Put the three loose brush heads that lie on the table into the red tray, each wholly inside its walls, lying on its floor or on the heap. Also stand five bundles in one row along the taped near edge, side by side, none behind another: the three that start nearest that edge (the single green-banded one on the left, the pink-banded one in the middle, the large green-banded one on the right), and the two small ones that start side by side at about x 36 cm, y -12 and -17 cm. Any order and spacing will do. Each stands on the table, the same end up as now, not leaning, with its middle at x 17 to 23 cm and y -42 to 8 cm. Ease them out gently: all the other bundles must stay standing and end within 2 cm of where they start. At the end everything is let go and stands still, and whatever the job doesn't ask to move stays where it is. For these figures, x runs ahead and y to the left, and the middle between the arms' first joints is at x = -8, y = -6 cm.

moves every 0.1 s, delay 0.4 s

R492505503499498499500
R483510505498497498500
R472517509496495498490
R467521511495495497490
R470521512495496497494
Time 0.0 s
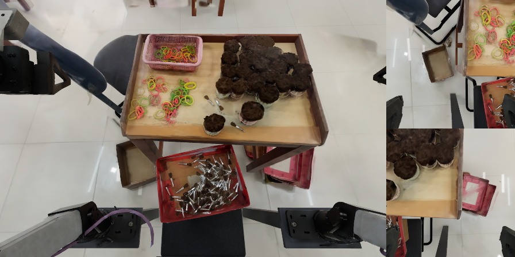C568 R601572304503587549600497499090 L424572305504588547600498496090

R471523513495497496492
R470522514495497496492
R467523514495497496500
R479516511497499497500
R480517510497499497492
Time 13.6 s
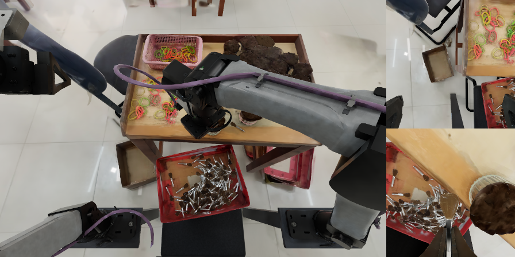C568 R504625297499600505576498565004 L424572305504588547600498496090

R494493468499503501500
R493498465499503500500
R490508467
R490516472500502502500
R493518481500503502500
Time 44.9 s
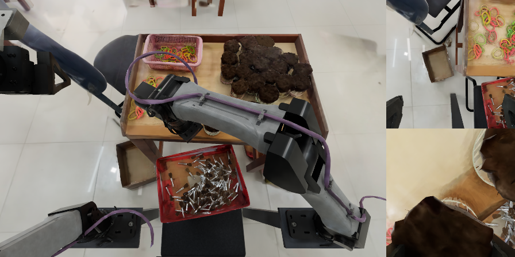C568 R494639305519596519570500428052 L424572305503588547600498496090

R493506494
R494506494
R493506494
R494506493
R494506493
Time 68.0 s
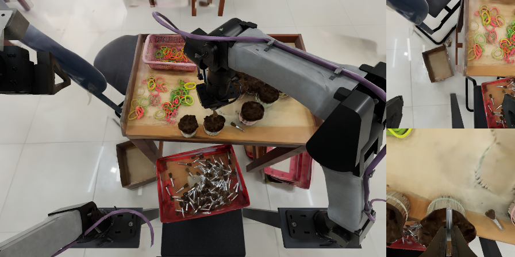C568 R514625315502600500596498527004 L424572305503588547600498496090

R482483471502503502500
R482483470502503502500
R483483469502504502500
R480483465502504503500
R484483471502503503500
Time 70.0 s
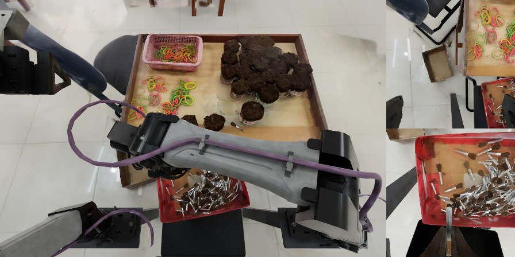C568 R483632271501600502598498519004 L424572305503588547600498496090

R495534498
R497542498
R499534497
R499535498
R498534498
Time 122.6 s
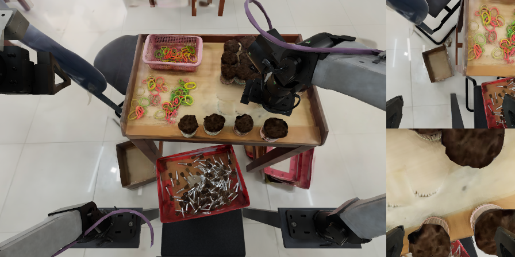C568 R552620317512597522594496467081 L424572305504588547600498495090

R501495515500492504500
R499496512500493504505
R499498511501494504505
R498499511501495504500
R498498511502496504500
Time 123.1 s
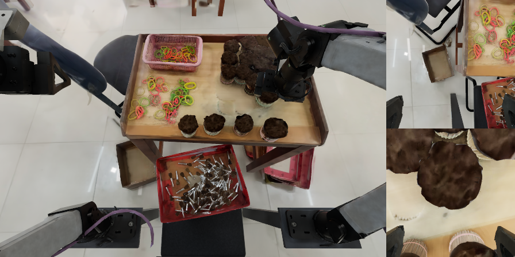C568 R562623326511598519597493476081 L424572305504588547600498495090

R498498511502497503500
R497498511502497503500
R498499511501497503500
R497497510501498504500
R495494509502498504500
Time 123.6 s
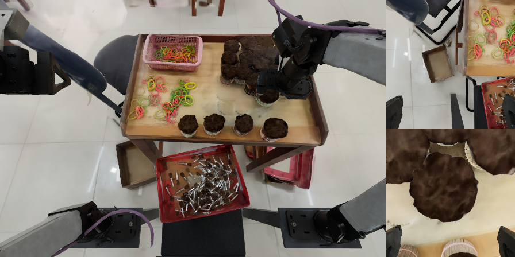C568 R565625328510598518598493480085 L424572305504588547600498495090

R493492507503498504500
R492492507503499504500
R492492506502499504500
R492492505502499504500
R492492505502499504500
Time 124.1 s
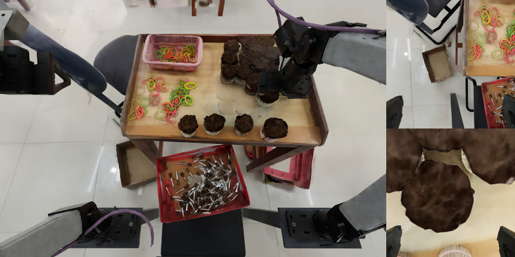C568 R566627330511598517598493482085 L424572305504588547600498495090

R492492505502499504500
R493492505502499504500
R492492505502499504500
R494492504502499503500
R494493504502499503500
R495493504502499503500
R495493504502499503500
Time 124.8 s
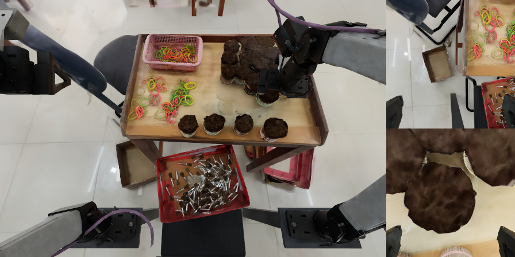C568 R566627330510598518598494482085 L424572305504588547600498495090

R495493504
R495493504
R495493504
R495493504
R495493504
R495493504
R495493504
R496494503
R498495502
R499496501
R499496501
R499496501
R499507504503500500500
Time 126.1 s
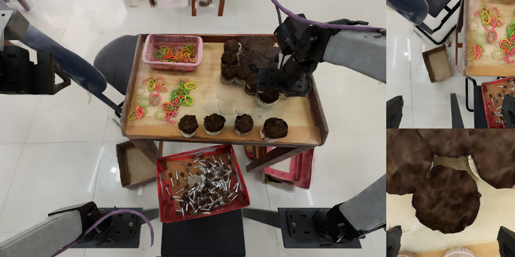C568 R565626331507598519598496483085 L424572305504588547600498495090

R500516507505500501500
R501520506505500501500
R502523504504500500500
R501520505505500500500
R502519505505500500500
R503517503504500500500
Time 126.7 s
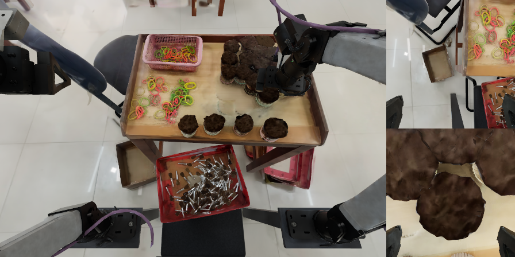C568 R564627333506597522598498483085 L424572305504588547600498495090

R503515503503500500500
R503514503
R503514502502500499500
R503517500
R504518498501500499500
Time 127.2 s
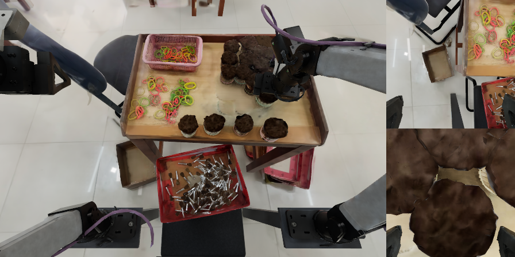C568 R564633334505596527599500483085 L424572305504588547600498495090

R504515498500501499494
R504511497500501499494
R504508498500501499488
R504508497499501499488
R505508496498501498488
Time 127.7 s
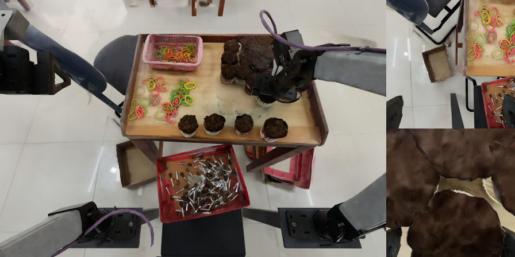C568 R564636336504595531599501484084 L424572305504588547600498495090

R504508495498501498488
R503508495498500498488
R503508495498500498488
R504508495498500498494
R504508495498500498494
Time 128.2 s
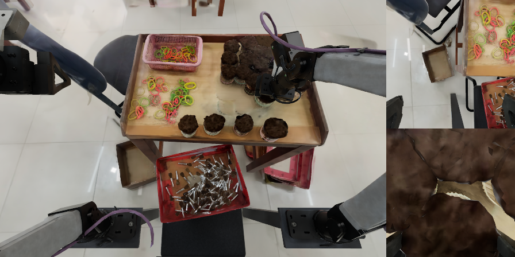C568 R564636336504595532599502483066 L424572305504588547600498495090

R503508495498500499494
R503508495498500498504
R503508495
R503508495
R503508495
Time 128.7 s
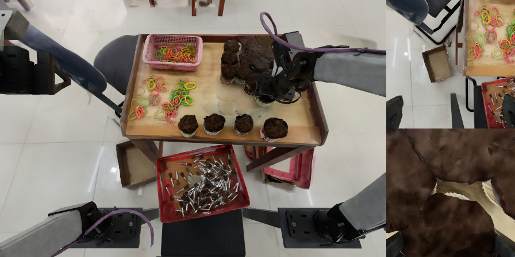C568 R564636336504595532599502483064 L424572305504588547600498495090

R504508495
R504508495
R504508496
R503508495
R503508495
R503508495
R504508496
R504508496
R504508495
R503508495
R503508495
R504508495
R504508496
R504508496
R503508495
R503508495
R503508495
R504508496
R504508496
R504508496
R503496495
R503483496
R506474491498503499500
R509464488499505499500
R516462480502511500500
R524459474504516500500
R522463480506515501500
R527471481506517500500
R531479482506519500500
R534483480505520500500
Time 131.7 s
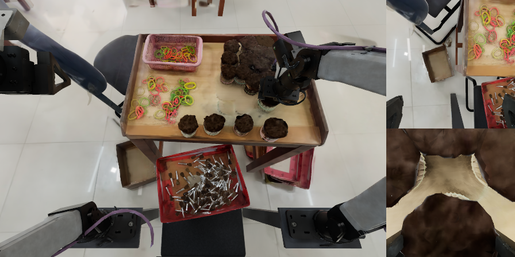C568 R567634330507597525598498480064 L424572305504588547600498495090

R534480480507521501500
R532479479508521500500
R528480479508520500500
R522484476508520500500
R517488474508519500500
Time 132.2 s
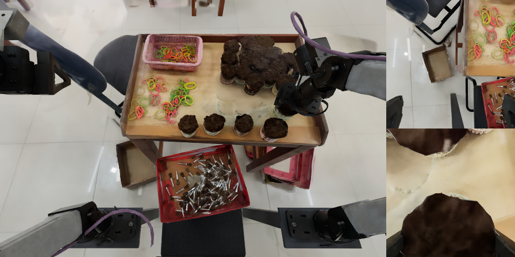C568 R578630319512597523592497461064 L424572305504588547600498495090

R512490478508516500500
R508495488508513500500
R506499498508510500500
R505503502508508499500
R504498505508507499500
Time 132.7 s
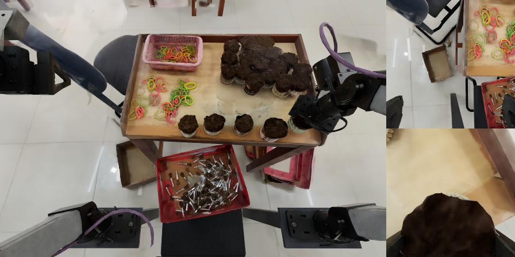C568 R587630307518596520582497443064 L424572305504588547600498495090

R503496509508505499500
R503496511508504499500
R503498510507504499500
R503500507506504499500
R503501507506503499500
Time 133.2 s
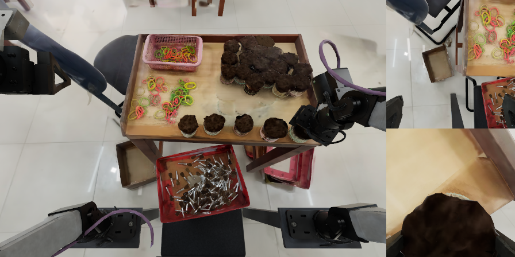C568 R588635302519596519577497437064 L424572305504588547600498495090

R502502507505503500500
R502502505504503500500
R501501502502503500500
hold
R501501501502502500500
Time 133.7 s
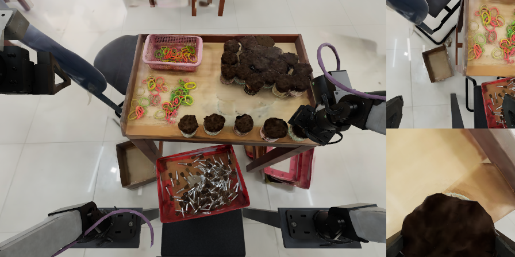C568 R588636303520595523577500436064 L424572305504588547600498495090

R502501501502503500500
R502501501502503500500
R501501501502503500500
hold
R501501501
R502501501502503500522
R502501501502503500522
R502500501501503500514
R501497502502502500500
R501496503502502500500
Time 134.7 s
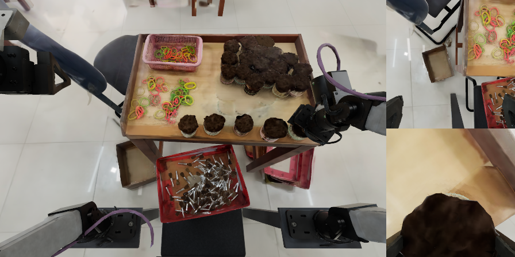C568 R588637304520595525577500436068 L424572305504588547600498495090

R501495503503502500500
R501483502502502500500
R501472502502502500500
R501452503502502500500
R500435505504502500500
R500426501504500501500
R501427491501498502500
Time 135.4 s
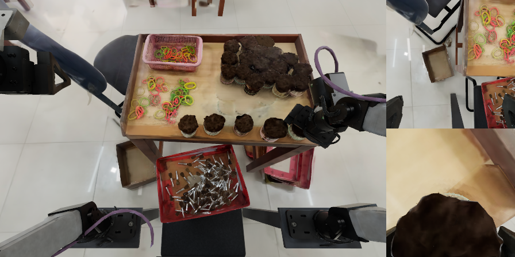C568 R589638303520595523577499436085 L424572305504588547600498495090

R502432480498492503500
R501435473496487505500
R499439469495482507500
R496443468496479508500
R494454471497480508500
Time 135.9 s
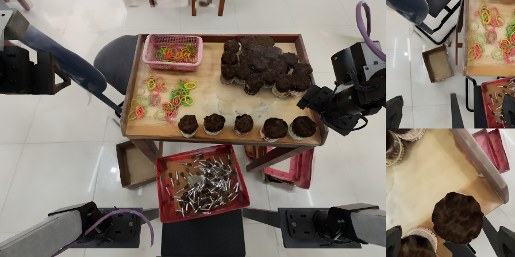C568 R588616306519594528577503436085 L424572305504588547600498495090

R492462473497482507500
R492475479498487505500
R492482486500492504500
R494488490501496503500
R495487493502498503500
